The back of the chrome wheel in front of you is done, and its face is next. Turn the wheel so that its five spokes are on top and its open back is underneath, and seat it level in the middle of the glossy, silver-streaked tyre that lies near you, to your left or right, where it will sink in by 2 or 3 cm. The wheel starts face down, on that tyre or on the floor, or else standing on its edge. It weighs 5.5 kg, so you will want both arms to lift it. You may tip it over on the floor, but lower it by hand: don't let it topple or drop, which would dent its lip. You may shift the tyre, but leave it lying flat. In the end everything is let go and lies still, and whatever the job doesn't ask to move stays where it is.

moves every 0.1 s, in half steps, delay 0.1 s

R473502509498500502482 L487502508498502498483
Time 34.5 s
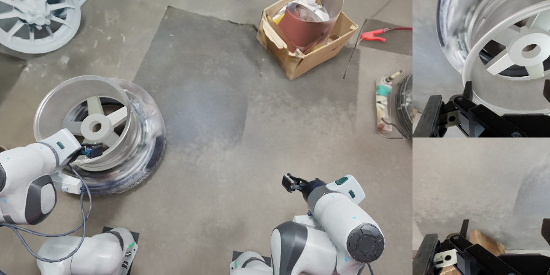C572 R578695279506588547402498518088e541654134 L403695310508588547401500516088e394654160

R446502518497500505482 L475502519493502497483
R419504526493502507483 L462504527491504497483
R398506532492502510500 L454502537489506498500
R393506535492502512500 L450498541489508498500
R420502528494502511500 L462496535490506500500
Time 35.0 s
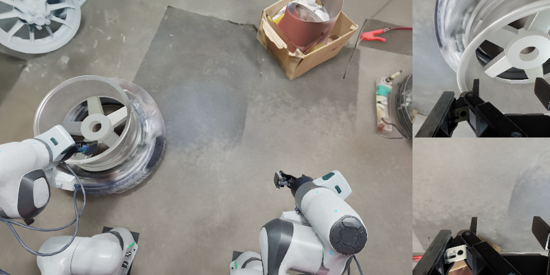C572 R567697282505589545402497518070e542653135 L397696313511589544402504517071e393650164

R422496530494502511500 L462496535490506500500
R418492533494502511500 L464496535490508500500
R403490538492502514500 L460494536488508500500
R420490532492502512500 L468494528490508500500
R417492535492502512500 L469494530490508500500
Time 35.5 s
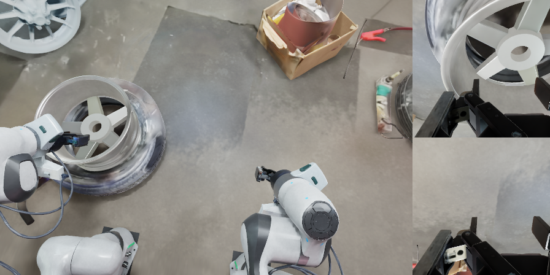C572 R553698286502591542402493519070e543649139 L390697318513591539402506518071e391643172

R413494536492502512500 L469494532489508498500
R401494538490502514500 L464496535489510498500
R418492531492502512500 L473494529491508497500
R417492533492502512500 L471494534489508498500
R411494536492502512500 L471494534489508498500
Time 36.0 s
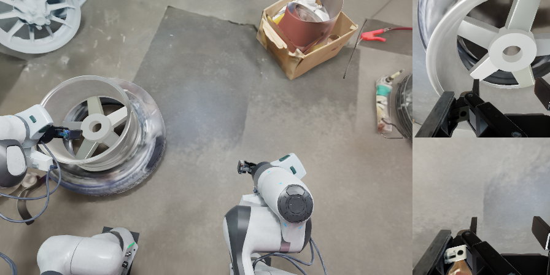C572 R540698290499592539402491519070e544644145 L383698323515593534402509520071e389638180

R399494538492502514500 L466494537489510496500
R417494533494502511500 L473494533491508495500
R415494535492502512500 L474494535491508495500
R411494538492502514500 L474494535489508494500
R398492541492502514500 L468494538489510494500
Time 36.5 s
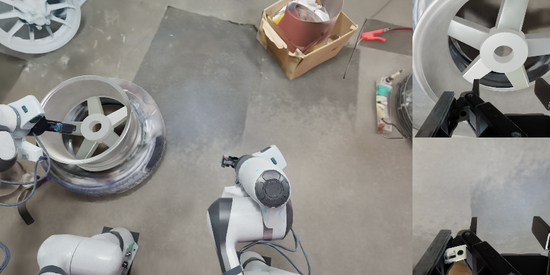C572 R527699294495594535403488520070e544639152 L377699327517594528403511522071e388634189

R415492535494502511500 L475492533491508495500
R411494536494502511500 L474494535491508495500
R407494539494502513500 L474494537491508494500
R396494541493502516500 L468494538491510494500
R413494536494502513500 L473492533491508495500
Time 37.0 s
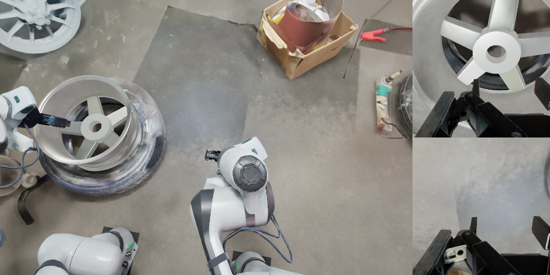C572 R512700299492595532403485521070e544635160 L370700332520595522404515524071e387631199

R409494538494502513500 L472494535491508495500
R405494539492502514500 L472494537491508494500
R396494541492504514500 L467494540491510494500
R413494534494502513500 L472494535491508495500
R409494536494502513500 L470494536491508495500
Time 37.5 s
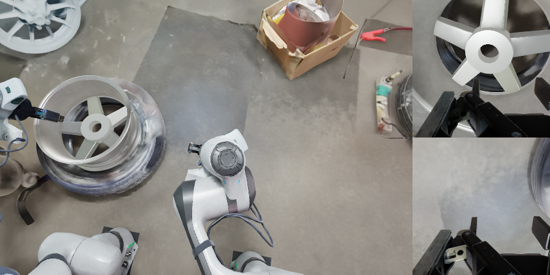C572 R500700303489595529404482522070e543632168 L364701336523596517405518525071e387629209

R405496537492502514500 L470494538491508495500
R393494539493504516500 L465494541491508495500
R411494534492504514500 L472492535493506497500
R407494537492502514500 L470494538491508497500
R403494538492502514500 L470494538491508495500
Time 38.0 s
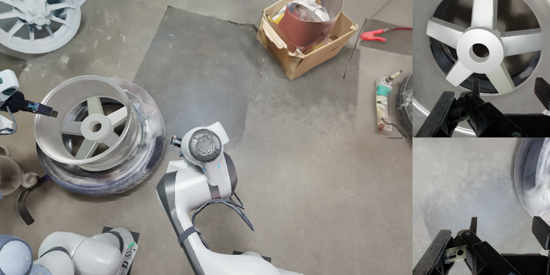C572 R485701308485596525405479523070e541629180 L358701341525596511406522526071e389629223

R393494539492502514500 L463494541489508494500
R413494534494502513500 L468494536491508497500
R411496536492502512500 L464496539491508497500
R409496538492504512500 L464496539491508497500
R398494543492504512500 L458496540491508495500
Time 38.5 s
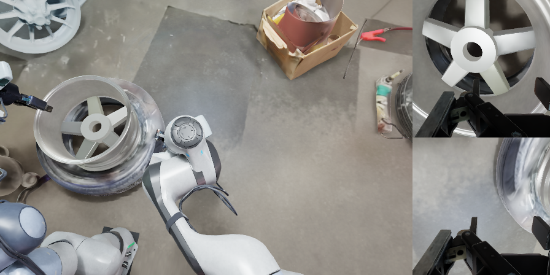C572 R471701312479595521407474525070e540628191 L352702346529596505408526528071e391630237

R415494537494502509500 L463496533493506497500
R416496539495502507500 L459498534492506499500
R414498544495502507500 L460498536491508497500
R402498546495504507500 L456498538489508496500
R420496539497502507500 L461498531491508497500
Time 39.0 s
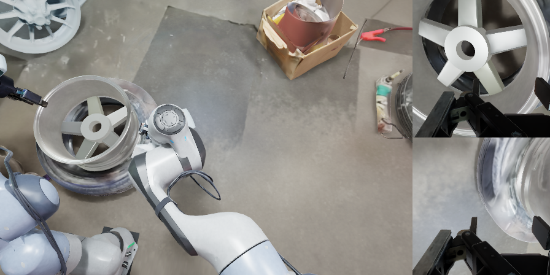C572 R458702315475595518408471527070e538629202 L347702350530595500409529528071e392634250

R414498542495502507500 L457504534491508497500
R412500544495502507500 L460506538491508497500
R402500546495504507500 L458506540491508495500
R418500539495502507500 L465504533493508497500
R416504539495502507500 L469514532493508497500
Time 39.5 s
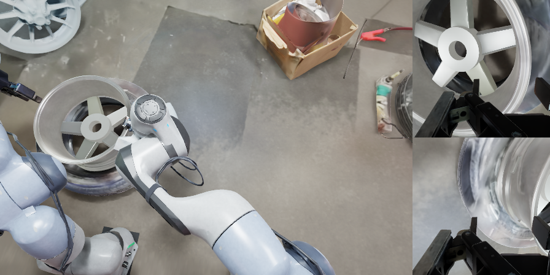C572 R442703320471595515410468528070e536632216 L339704355532594493410533529071e389643265

R414508542495502507500 L475522531493508497500
R410510542495504507500 L479524528493508497500
R419508537495502505500 L482520524495506497500
R433518532497502505500 L491520516497506496500
R450524529 L500518510
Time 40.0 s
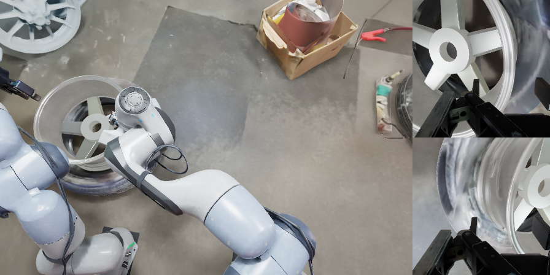C572 R429706325467594512411465529070e533637227 L335710359533594488411535529071e385650273

R462526525 L509514505502504498500
R467522522 L511510502504504497500
R471516521500504502500 L511510502504504497500
R473512521 L510512500504504497500
R478508522 L512512500
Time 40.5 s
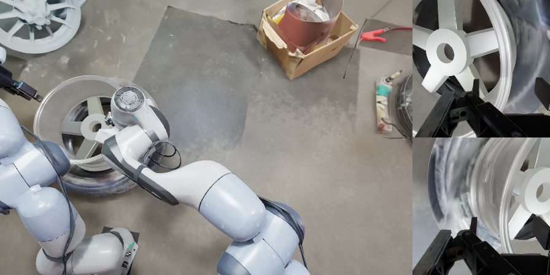C572 R425712326466594509411465530070e531640233 L336712359533593486411536529071e385651274

R478508522 L513512502
R478508522 L513512502
R479508520 L512510500
R481504520 L510506500
R485500519 L510504498
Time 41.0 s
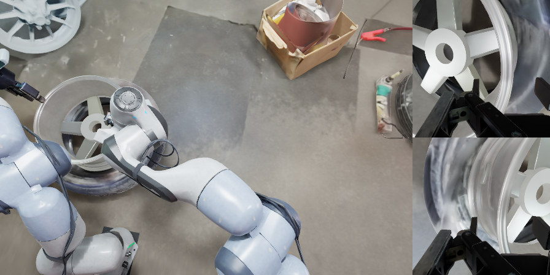C572 R423715326466594509411465530070e530642235 L336715359533593486411536529071e385651274

R489496518 L508500499
R489494518 L508498499
R491494518 L508498499
R490496514 L508496499
R492498510 L508496497
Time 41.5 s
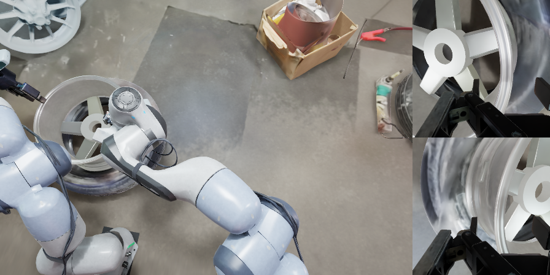C572 R422714328466594511412465531070e529642236 L336716359533593487412536530071e385651274

R495500507 L508494497
L505494495
L503496495
hold
R504500497
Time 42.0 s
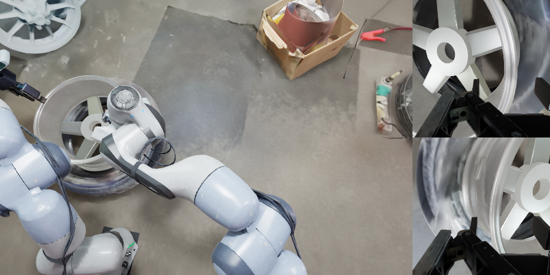C572 R421714329466593511412464531070e528643237 L338714359534593488412536531071e386650273

R503500495 L496502501
R503500495 L496502501
R503500495 L496502501
R503500495 L496502501
R503500495 L496502501
R503500495 L496502501
R503500495 L496500501
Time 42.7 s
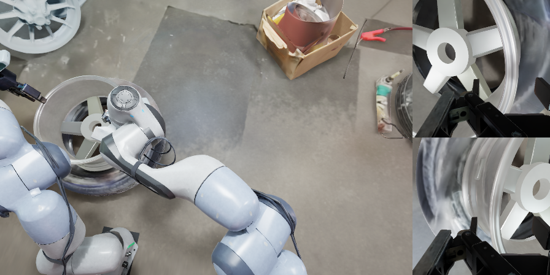C572 R421714329466593511412464531070e528643237 L338715359534593488412536531071e386649273

R503500495
R496516501 L502518502
R491530504 L508534501
R489532504 L510534500
R485540509 L514538498
R484542511 L515534493
R486540511 L513530492
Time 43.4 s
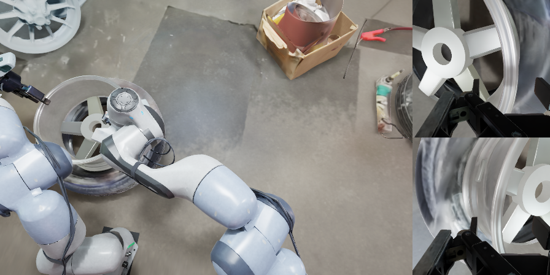C572 R420718329467594511411465530070e527644238 L339720359533594487412535531071e387649273

R486536511 L513526492
R488530510 L512520490
R490526510 L512516490
R490526510 L512514490
R490524510 L514512489
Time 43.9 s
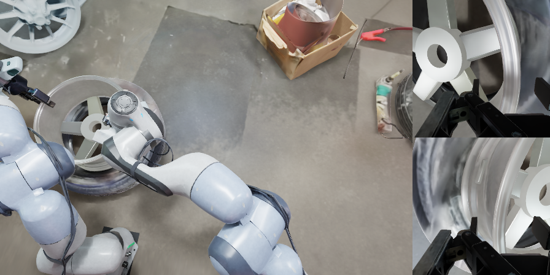C572 R418723330467594511411465530070e526646240 L340725359533594487412535531071e389649273

R490522510 L512508490
R492516510 L510502490
R494512509 L508498490
R495508509 L507494493
R495506509 L507494493
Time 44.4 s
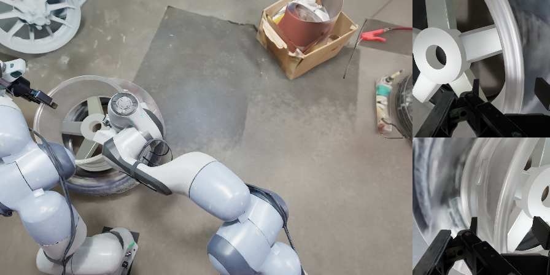C572 R417725330467594511411465530070e526647241 L341727359533594487412535531071e389649273

R495506507500502500460 L505494493504498497460
R495504505500500500460 L505496495502498498460
R495502505500500500460 L504498497502500500460
R497498505500500500460 L502500500500500500460
R497496505500500500462 L500502502500500500460
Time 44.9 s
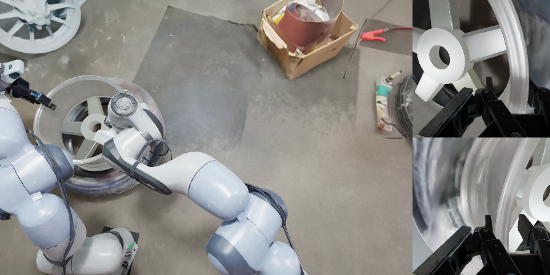C572 R417726330467594511412465531028e525647241 L342726358534593488412536531030e389647271

R498496502500500500472 L498502502500500500470
R500498500498500500476 L494504503500500502477
R500498500498500500476 L494504503500500500476
R500498500498500500476 L494504503500500500476
L494504503
L494504503
L494504503
L494504503
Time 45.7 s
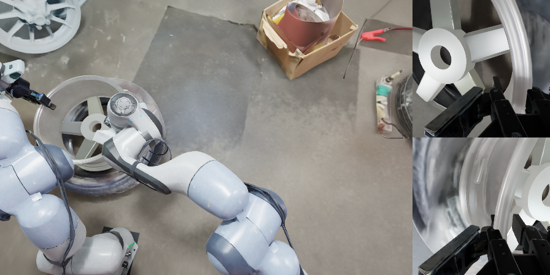C572 R417726331467594511411465531024e525648241 L342726358534593488412536531024e390647271

L494504503
L494504503
L494504503
L494504503
L494504503
L494504503
L494504503
L494502503
L494502503
L494502503
L494502503
L494502503
L494502503
R498488502 L498492502
R495478505502500502490 L502482500
R493466507505500503490 L502474502502500500490
R490456510505500505490 L503464504
R488444512507502505490 L505456503504500499490
R484434515507502507490 L505448505
R483422517510502508490 L507438505506500499490
R481412520510502508490 L507430507508498499490
